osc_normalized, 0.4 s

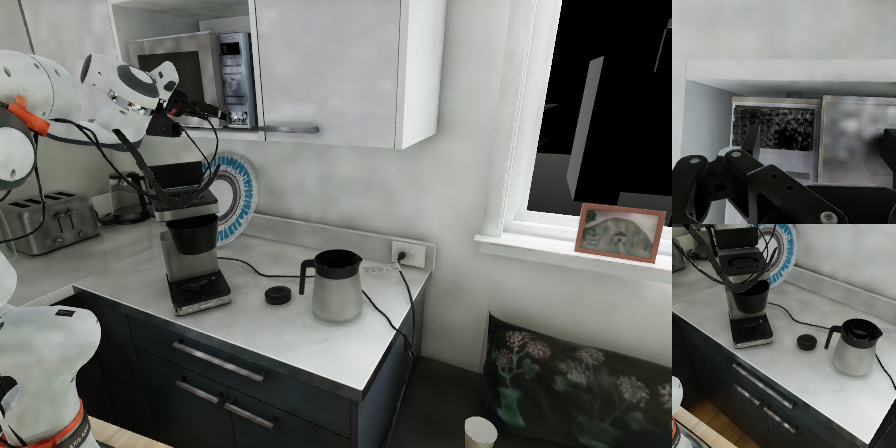R 649 38 563, 88 -29 -37, 30 95 -2, 87. Camera -294 -694 649, 87 33 -35, 35 -94 -2

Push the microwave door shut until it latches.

[0.084, -0.007, 0.001, -0.001, 0.001, -0.004, -1.00]
